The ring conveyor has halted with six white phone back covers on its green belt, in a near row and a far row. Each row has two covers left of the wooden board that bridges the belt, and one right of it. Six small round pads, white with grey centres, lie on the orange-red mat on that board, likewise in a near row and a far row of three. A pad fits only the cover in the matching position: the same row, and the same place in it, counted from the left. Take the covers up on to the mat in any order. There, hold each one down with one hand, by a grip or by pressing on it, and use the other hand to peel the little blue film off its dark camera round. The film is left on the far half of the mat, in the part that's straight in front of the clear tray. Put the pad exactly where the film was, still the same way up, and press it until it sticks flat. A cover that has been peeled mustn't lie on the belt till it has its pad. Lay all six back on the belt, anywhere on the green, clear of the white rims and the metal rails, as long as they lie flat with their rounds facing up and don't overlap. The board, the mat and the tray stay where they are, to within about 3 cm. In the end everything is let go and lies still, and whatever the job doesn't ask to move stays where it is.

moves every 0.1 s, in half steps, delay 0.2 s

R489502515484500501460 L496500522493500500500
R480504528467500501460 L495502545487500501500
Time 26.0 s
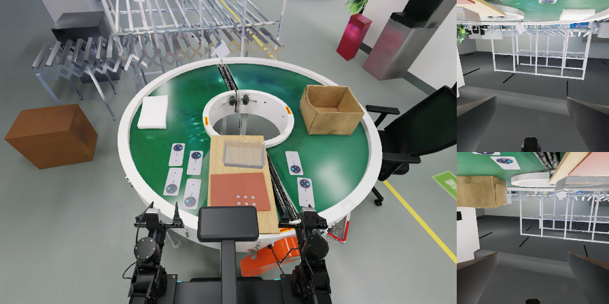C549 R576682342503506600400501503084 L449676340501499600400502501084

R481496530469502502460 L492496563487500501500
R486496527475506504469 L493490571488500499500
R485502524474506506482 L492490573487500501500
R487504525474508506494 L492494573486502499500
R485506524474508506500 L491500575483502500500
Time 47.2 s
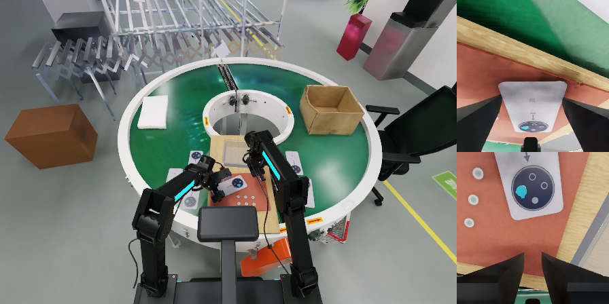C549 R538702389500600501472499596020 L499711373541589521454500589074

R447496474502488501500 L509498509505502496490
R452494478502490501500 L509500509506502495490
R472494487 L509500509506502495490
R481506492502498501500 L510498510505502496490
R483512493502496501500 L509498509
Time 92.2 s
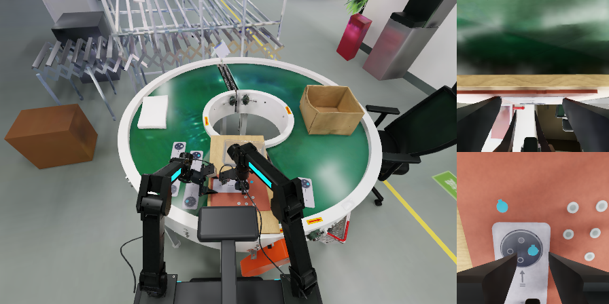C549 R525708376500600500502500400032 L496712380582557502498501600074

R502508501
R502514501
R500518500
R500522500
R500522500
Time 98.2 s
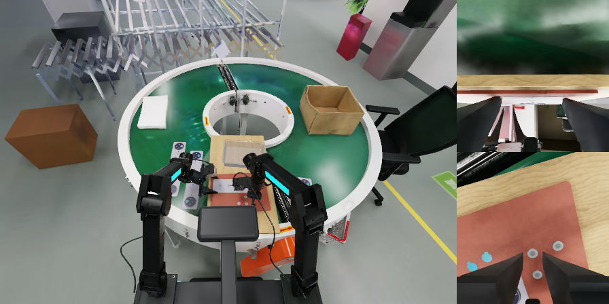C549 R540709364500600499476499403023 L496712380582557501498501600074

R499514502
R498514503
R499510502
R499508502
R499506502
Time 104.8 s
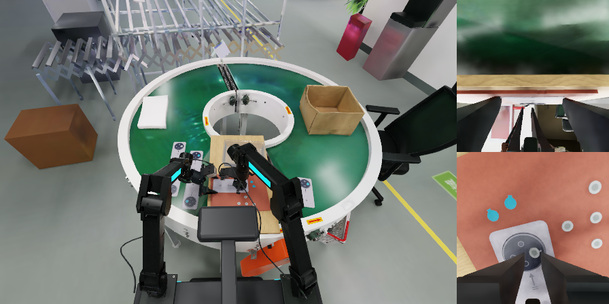C549 R525709377500600500476500403019 L496712380582557501498501600074

R504488495
R504488495
R504490498
R504492498
R501496498
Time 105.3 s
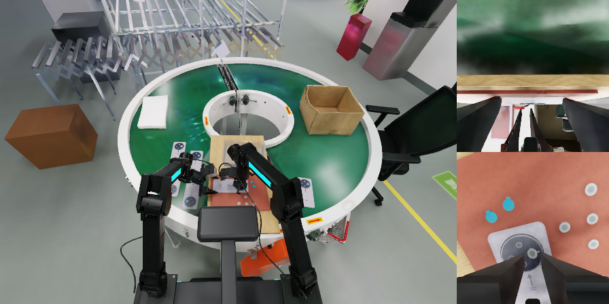C549 R525709376500600499476499403019 L496712380582557501498501600074

hold
hold
hold
R501500498500500500486
R500500500500500500486
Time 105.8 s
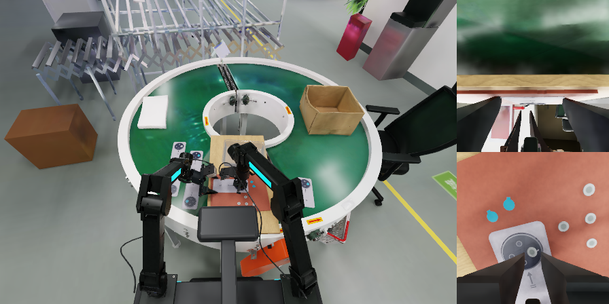C549 R525708376500600499476499403019 L496712380582557501498501600074

R499506502500500500495
R499512502
R499518502
R499514502
R499514504
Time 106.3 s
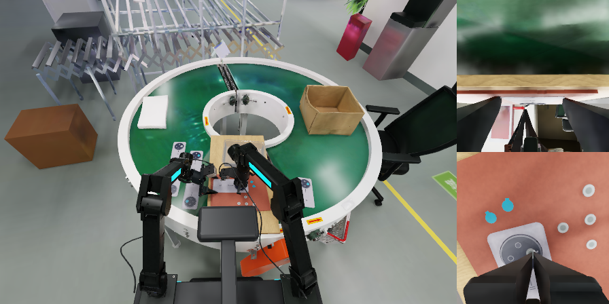C549 R525708376500600499476499403001 L496712380582557501498501600074

R500516503
R499514502
R498510503
R498508503
R499508502
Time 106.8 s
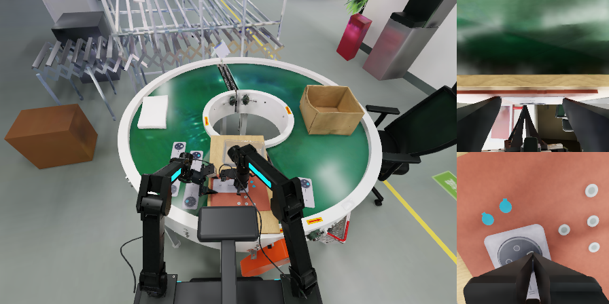C549 R525710376500600499476499403001 L496712380582557501498501600074

R500508503
R499508504
R498508503
R499506502
R499494504503496507540 L500500500500500500514
R498484503503492512540 L500500500500500500510
R493480500501484526540 L499484502498496499508
R489478495500478534540 L498466499496494499500
R485478511506474539537 L488462513493478503500
R484484518508474537521 L479462529492466504500
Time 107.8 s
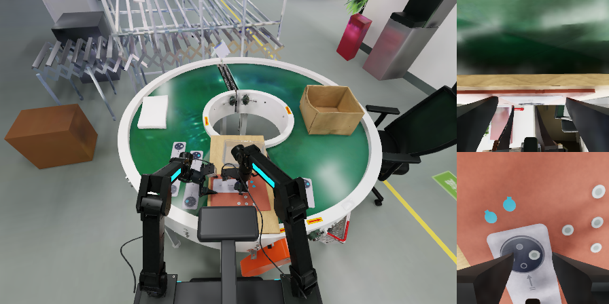C549 R525710377490599500481498402054 L496711380581559502497501600082

R482494514506474539507 L471472541491458506500
R483498510506474539500 L470480542489456505500
R487494505506482526500 L470486542489456505500
R490488503505490513500 L470486542491456506500
R494488498502494504500 L470488542492458504500
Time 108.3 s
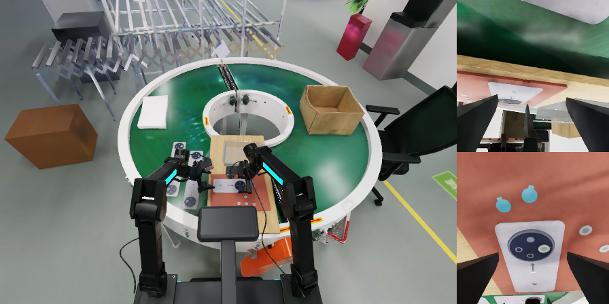C549 R523710380461592499498498400083 L489708386573566519469507595083

R495490496 L468488544492458504500
R496490495 L468490544492458504500
R496490495 L470492542494456505500
R498490496 L470494542494456505500
R498492499 L470494542493458507500
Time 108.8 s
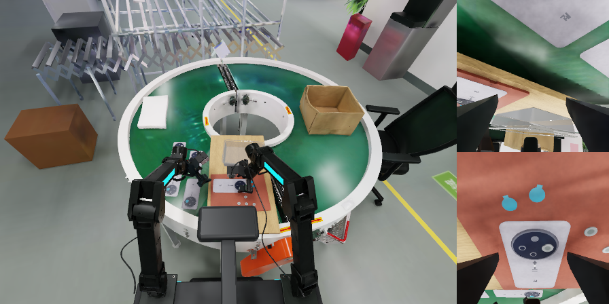C549 R523710381459591499500499400083 L481709395557574535438511578083

R498494499 L472496542492458504500
L473504537489458505500
L473510535489458505500
L473510535491458506500
L473512535491458506500
